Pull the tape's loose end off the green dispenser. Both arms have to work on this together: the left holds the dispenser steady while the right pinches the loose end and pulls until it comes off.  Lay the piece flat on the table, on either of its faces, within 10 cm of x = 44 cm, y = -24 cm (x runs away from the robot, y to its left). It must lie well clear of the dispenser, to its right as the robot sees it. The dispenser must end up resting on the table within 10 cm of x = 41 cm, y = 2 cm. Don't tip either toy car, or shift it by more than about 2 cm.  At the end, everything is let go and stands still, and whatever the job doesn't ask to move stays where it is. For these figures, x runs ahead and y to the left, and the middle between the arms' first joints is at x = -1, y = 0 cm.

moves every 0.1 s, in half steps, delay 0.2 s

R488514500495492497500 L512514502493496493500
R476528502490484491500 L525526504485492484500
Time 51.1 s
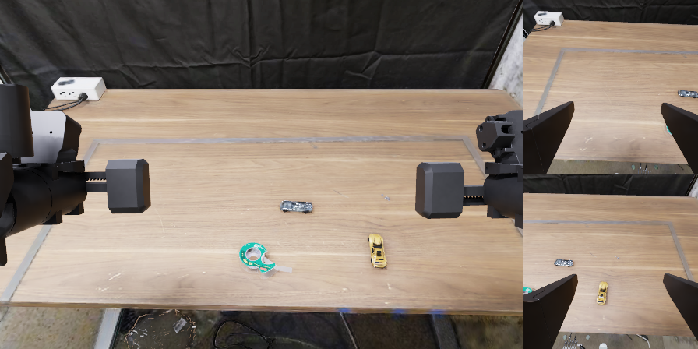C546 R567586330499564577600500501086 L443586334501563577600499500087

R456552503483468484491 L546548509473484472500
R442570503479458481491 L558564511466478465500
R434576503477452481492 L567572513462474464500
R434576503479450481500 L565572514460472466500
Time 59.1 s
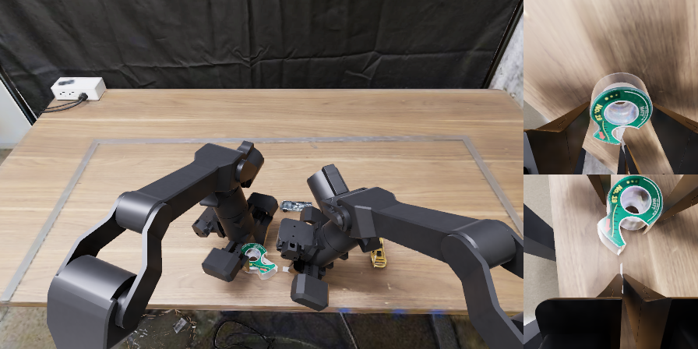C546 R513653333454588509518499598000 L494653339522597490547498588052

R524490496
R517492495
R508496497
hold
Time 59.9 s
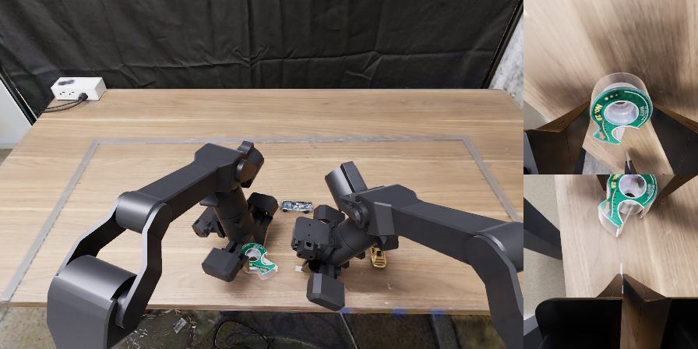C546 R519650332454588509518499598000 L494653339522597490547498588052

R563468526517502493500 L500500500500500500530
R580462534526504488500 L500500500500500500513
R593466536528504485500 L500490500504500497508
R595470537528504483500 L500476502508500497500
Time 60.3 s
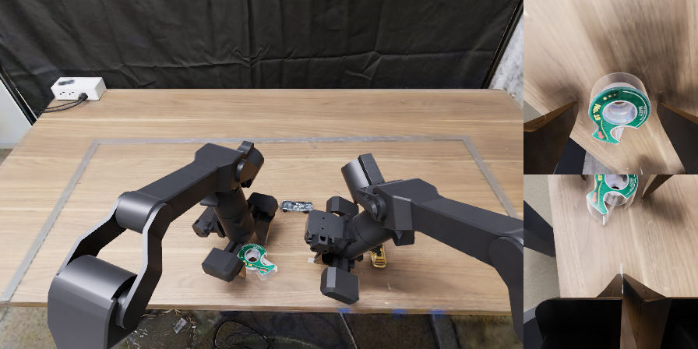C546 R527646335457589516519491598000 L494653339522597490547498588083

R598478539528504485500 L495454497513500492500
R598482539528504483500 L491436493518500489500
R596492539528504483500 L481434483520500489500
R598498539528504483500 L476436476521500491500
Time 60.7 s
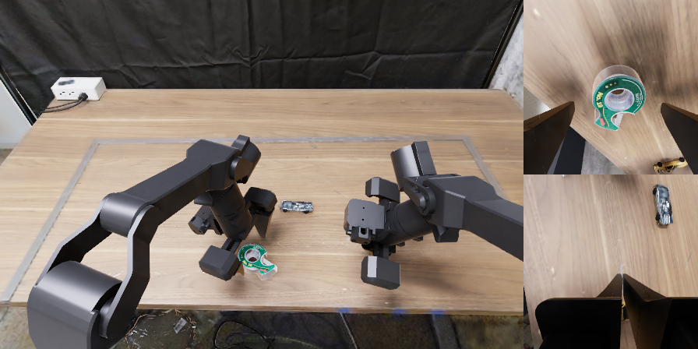C546 R546640343467588535520470593000 L494646339526596496547491588086

R596514539526504484500 L471452472519500491500
R595524537525504482500 L471466472515502492500
R574536529522504484500 L476480478511502494500
R554544522518504487500 L481486483508500497500
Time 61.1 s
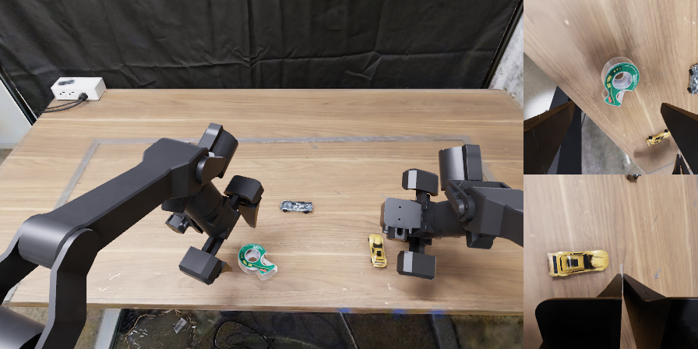C546 R566641351478583552518451586000 L489635335533594509545476586086

R528542512511502490500 L490492491
R517532507507502495500 L497498496
R507520503
R504514499
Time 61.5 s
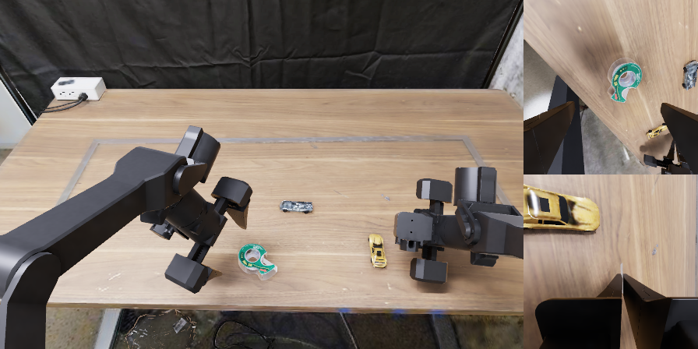C546 R575649354486578560515441580000 L485632332535593513545471585086

R500506500
hold
hold
hold
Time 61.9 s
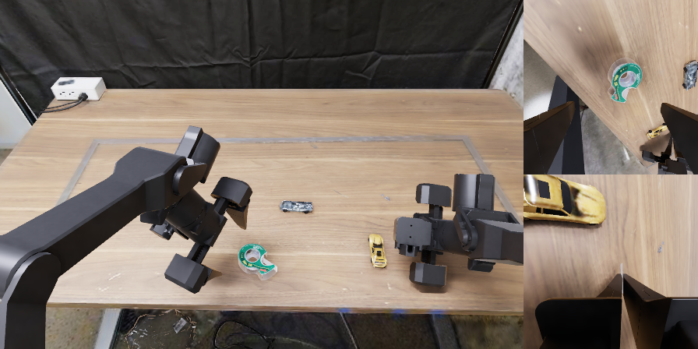C546 R576652355486578561515440579000 L485632332535593513545471585086

hold
R500498500500500500514
R500500500500500500512
R500500500500500500511
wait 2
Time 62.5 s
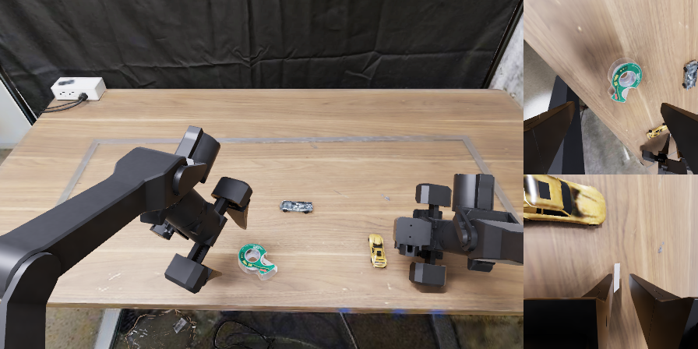C546 R576652355486578561514440579013 L485632332535593513545471585086

hold
hold
R502492498500500500506
R501486494500500500506
R504466485500500500517
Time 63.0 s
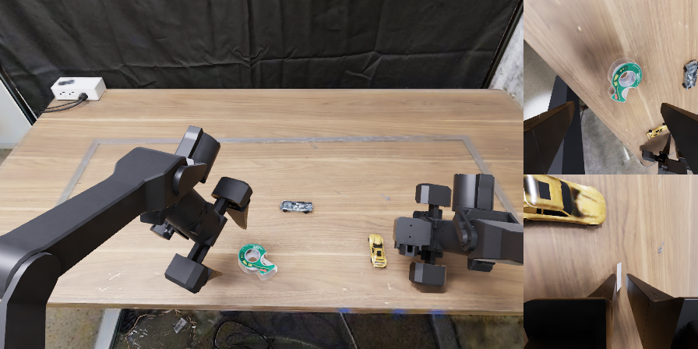C546 R576652355486578561514440579012 L485632332535593513545471585086

R505450479500500500514
R506444473500500500521
R506442475502500500512
R506450477500500500518
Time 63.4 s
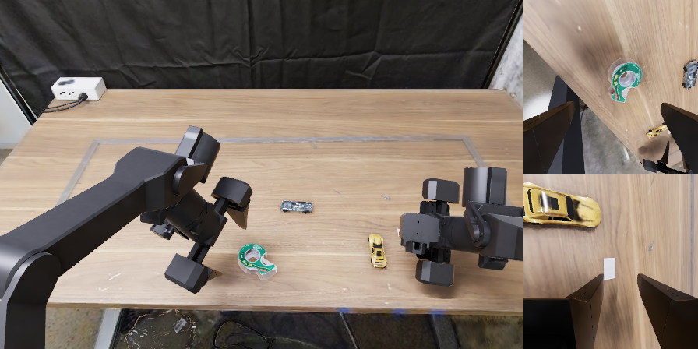C546 R576644351486578561515440579035 L485632332535593513545471585086

R503456479500500500508
R504468485500500500511
R502474489
R501488494
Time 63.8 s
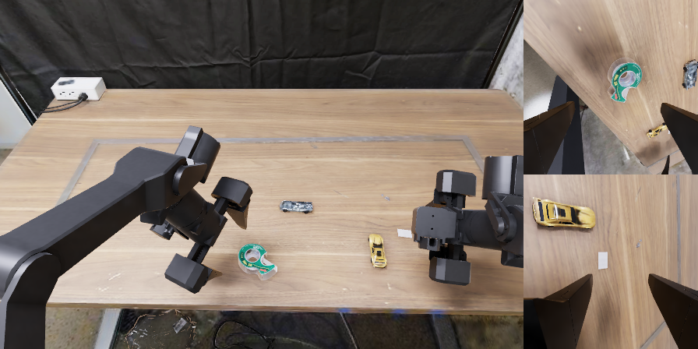C546 R577635347486578562515440579056 L485632332535593513545471585086

R500496498
hold
hold
hold
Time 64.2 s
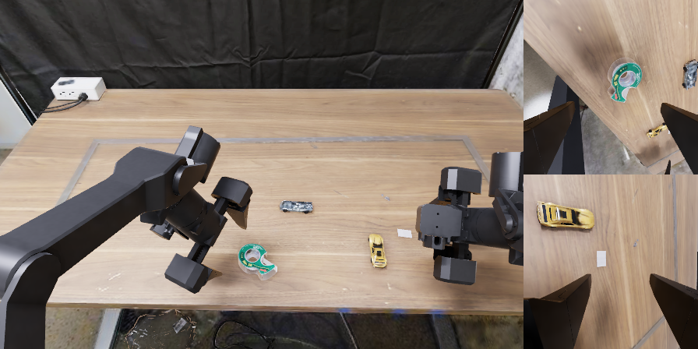C546 R577632346486577562515440579059 L485632332535593513545471585086

hold
hold
hold
hold
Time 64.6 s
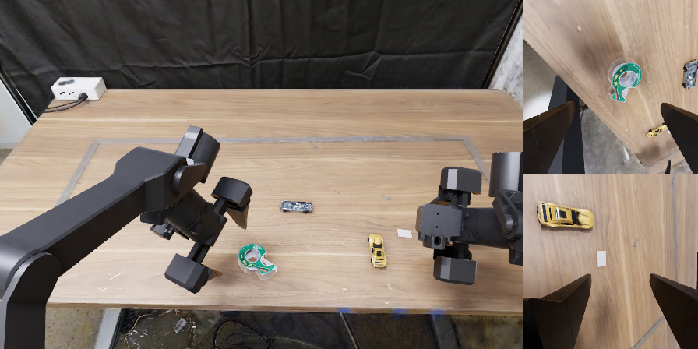C546 R577632346486577562515440579059 L485632332535593513545471585086

hold
hold
hold
hold
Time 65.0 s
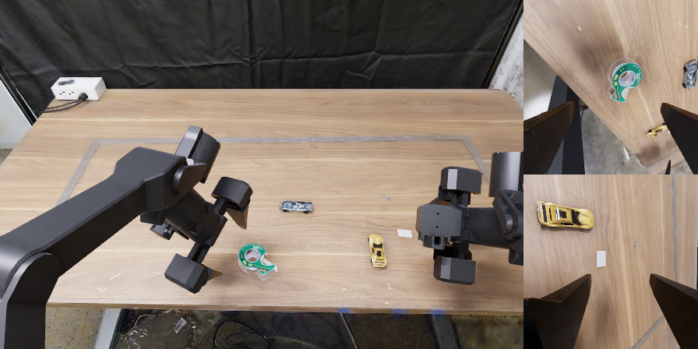C546 R577632346486577562515440579059 L485632332535593513545471585086

hold
hold
hold
hold
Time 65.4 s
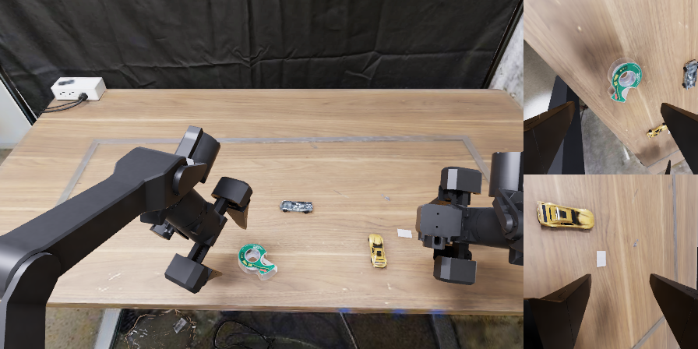C546 R577632346486577562515440579059 L485632332535593513545471585086

done
